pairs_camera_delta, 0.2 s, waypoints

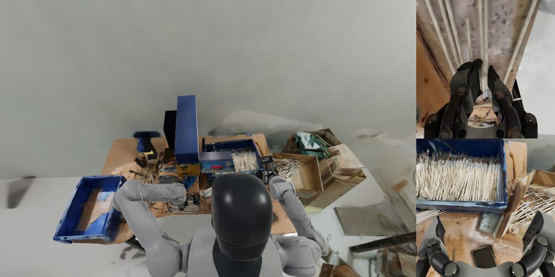R 335 182 1089, -10 -29 95, 99 -15 6, 121. L -170 464 1210, 2 60 80, 4 80 -60, 6. Camera 1235, -2 -64 -77

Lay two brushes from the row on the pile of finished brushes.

L: grip=-3
